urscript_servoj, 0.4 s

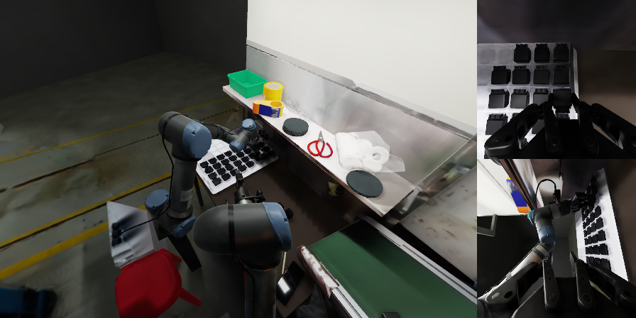R joints -29 -121 -129 70 95 89, 389 195 256, 39 92 0, 0 0 -100, 40. L joints -70 -113 -104 -34 84 16, 670 377 95, 33 1 -94, 5 -100 1, 43. Camera 74 -312 972, 37 59 -71, 85 -53 0
servoj([-0.4982, -2.1191, -2.2456, 1.2274, 1.6630, 1.5581]) # right
rq_move(140) # right
servoj([-1.2187, -1.9788, -1.8207, -0.5927, 1.4676, 0.2768]) # left
rq_move(130) # left

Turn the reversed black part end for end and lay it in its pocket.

rq_move(138) # right
servoj([-1.2187, -1.9741, -1.8214, -0.5951, 1.4670, 0.2798]) # left
rq_move(248) # left
